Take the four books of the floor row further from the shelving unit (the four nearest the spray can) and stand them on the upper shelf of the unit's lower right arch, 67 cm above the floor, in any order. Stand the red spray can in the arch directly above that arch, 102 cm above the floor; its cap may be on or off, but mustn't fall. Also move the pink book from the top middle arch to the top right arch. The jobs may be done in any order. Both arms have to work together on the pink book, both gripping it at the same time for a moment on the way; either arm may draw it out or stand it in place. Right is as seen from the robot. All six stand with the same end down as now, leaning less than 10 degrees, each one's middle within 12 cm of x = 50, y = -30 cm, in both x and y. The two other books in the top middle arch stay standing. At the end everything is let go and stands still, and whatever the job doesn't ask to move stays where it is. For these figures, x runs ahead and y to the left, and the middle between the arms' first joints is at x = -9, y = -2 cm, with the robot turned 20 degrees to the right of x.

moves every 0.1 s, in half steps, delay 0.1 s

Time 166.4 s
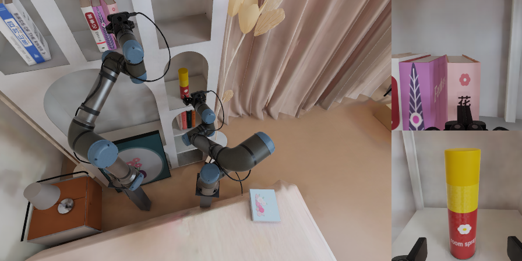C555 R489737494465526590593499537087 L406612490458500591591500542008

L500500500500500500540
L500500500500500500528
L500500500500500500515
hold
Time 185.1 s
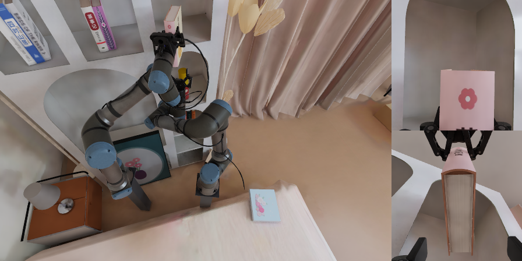C555 R476660466504406533599500488087 L475609462512484598599498487044

hold
hold
hold
R498488502500500500474
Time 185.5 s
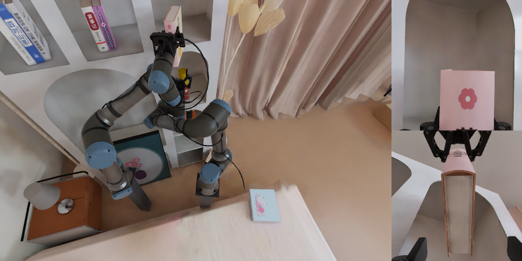C555 R476660466504405532599500487087 L475609462512484598599498487044

R496478503500500500474
R496468503500500500475
R498466502500500500492
R498466500
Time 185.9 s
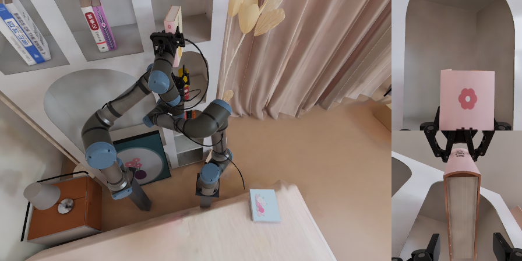C555 R475657466504405532599500487061 L475609462512484598599498487044

R496466500
R496468500
R498466502
R500466500
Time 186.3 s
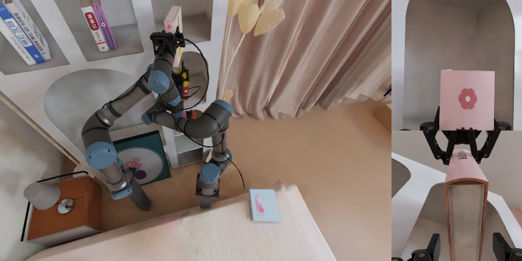C555 R474651467504405532599500487061 L475609462512484598599498487044

R502466500
R502466498
R502466500
R502478498
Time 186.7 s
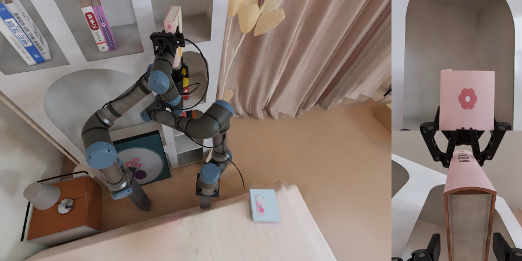C555 R474645467504405532599500487061 L475609462512484598599498487044

R502490498
hold
hold
hold
R500500500500500500460
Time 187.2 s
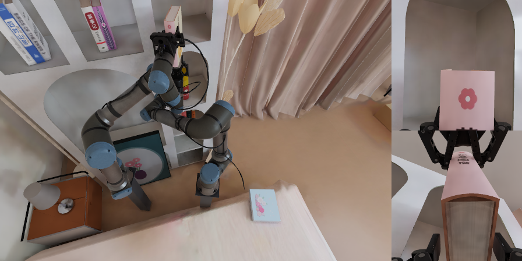C555 R474643467504405532599500487061 L475609462512484598599498487044

R500500500500500500460
R500500500500500500460
R500500500500500500460
R500500500500500500460
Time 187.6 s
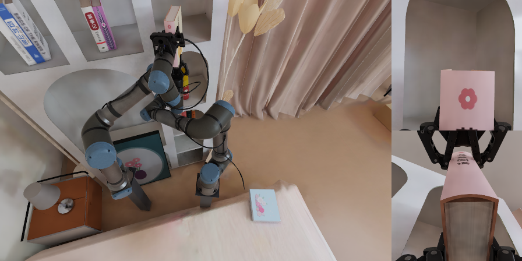C555 R474643467504405532599500487044 L475609462512484598599498487044

R500500500500500500460
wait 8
R500492500 L500494500
R500486500 L500486500
R500480500 L500480500
R500480500 L500480500
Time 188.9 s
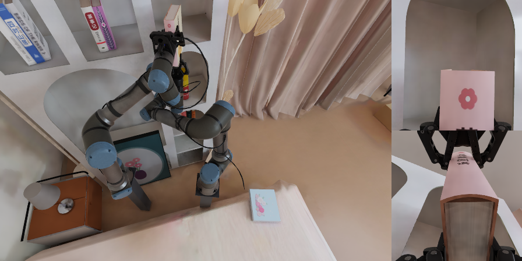C555 R474641467504405532599500487044 L475607462512484598599498487044

R500478500 L500480500
R500478500 L500480498
R500486500 L500486498
R500494500 L502494500
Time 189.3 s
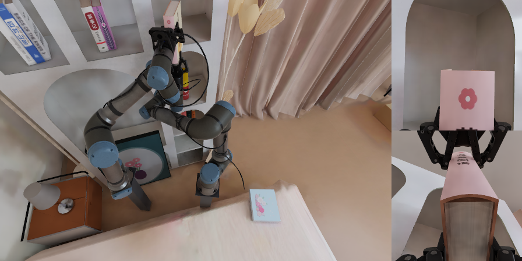C555 R474638467504405532599500487044 L475604462512484598599498487044

hold
hold
hold
R500500500500500500523
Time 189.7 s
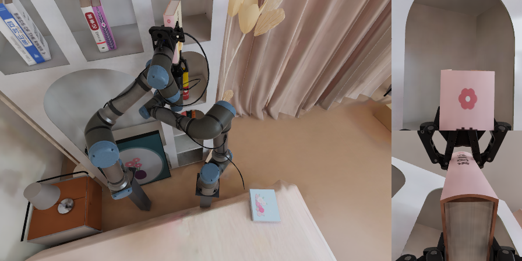C555 R474637467504405532599500487044 L475603462512484598599498487044

R500502500500500500523
R500502500500500500523
R500502500500500500517
hold
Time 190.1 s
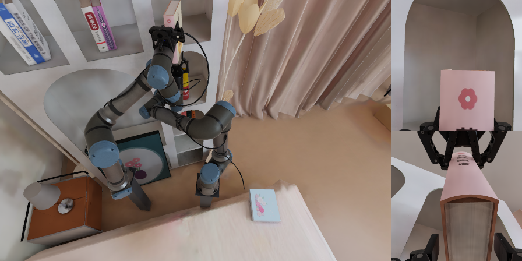C555 R474637467504405532599500487065 L475603462512484598599498487044

hold
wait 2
R496514502
R490552499
R485600494
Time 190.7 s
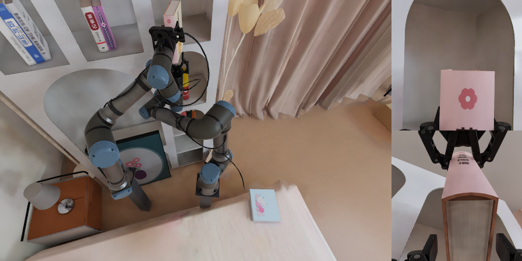C555 R474639467504405532599500487067 L475603462512484598599498487044

R483642488
R488662480
R497664473
R508648471
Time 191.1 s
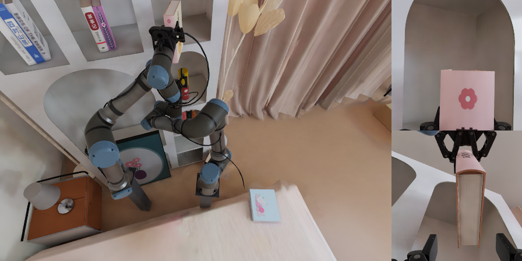C555 R471665464504405532599500487067 L475603462512484598599498487044

R512620471
R510576481
R505534491
R502508498
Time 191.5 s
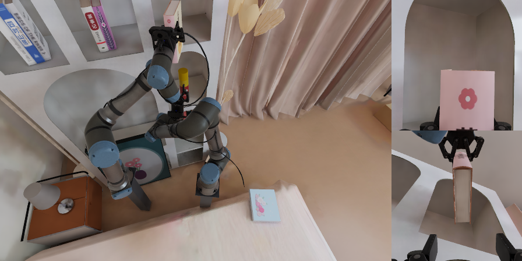C555 R473684459504405532599500487067 L475603462512484598599498487044

hold
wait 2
L506500521
L522498581502492500490
L535502663502484500490
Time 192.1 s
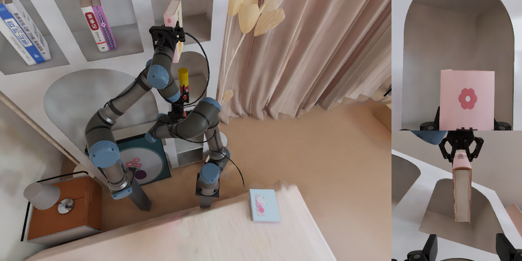C555 R473685459504405532599500487067 L476603464512484598599498488044

L533514730502478500490
L510528751500480500490
L488536728500482500490
L481530659500486500490
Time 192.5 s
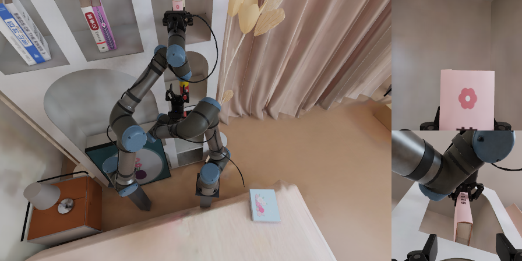C555 R473685459504405532599500487067 L480606503500483599600498500044

L489518575500494500490
L498506520
hold
L496496500
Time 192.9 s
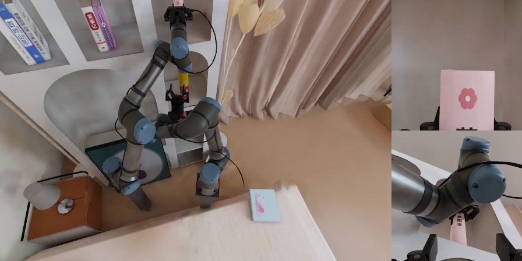C555 R473685459504405532599500487067 L479609518496483599600498503044

L496498500
L496498500
hold
L496498500
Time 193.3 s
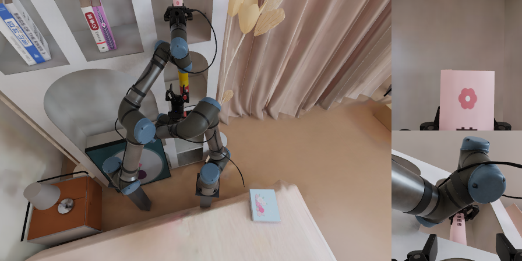C555 R473685459504405532599500487067 L479609518496483598600498503044

L498498500
L498498500
L500504500
L502516500
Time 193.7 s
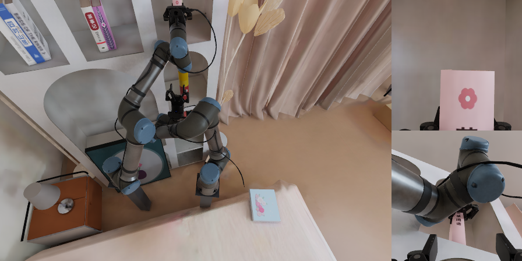C555 R473685459504405532599500487067 L478608518496483598600498504044

L500516500
L500508498
hold
hold
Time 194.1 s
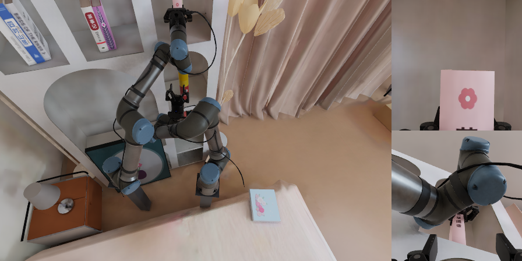C555 R473685459504405532599500487067 L478611518496483598600498504044

hold
hold
L502498500500500500523
L500496500500500500523
L500498502500500500523
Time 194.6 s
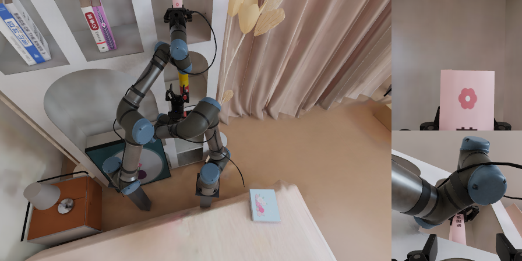C555 R473685459504405532599500487067 L478610518496483598600498504048

L502504502500500500515
L502504502
L502504502
L502504502
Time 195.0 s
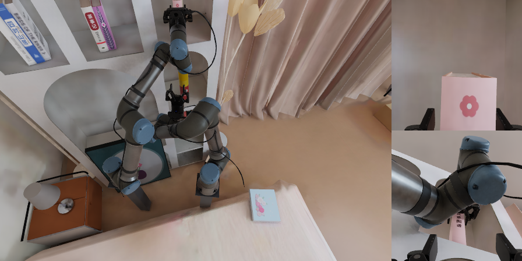C555 R473685459504405532599500487067 L478610518496482598600497504066

L502504502
hold
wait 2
L507496459
L516486365
